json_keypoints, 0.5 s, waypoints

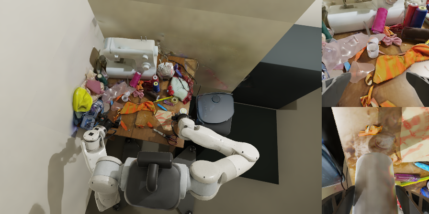R 392 -149 86, 58 2 -81, 9 99 9, 53. L 351 298 139, 78 -23 -58, -28 -96 1, 82. Camera 29 -28 1201, 34 2 -94, 5 -100 -1
{"right": {"points": [322.6, -151.1, 184.2, 388.9, -185.0, 83.2, 395.3, -112.3, 89.6]}, "left": {"points": [256.8, 325.5, 208.5, 336.3, 248.8, 139.1, 364.7, 347.2, 138.5]}}

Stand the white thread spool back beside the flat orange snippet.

{"right": {"points": [314.9, -163.6, 173.4, 389.6, -192.3, 79.5, 389.7, -134.7, 79.6]}}
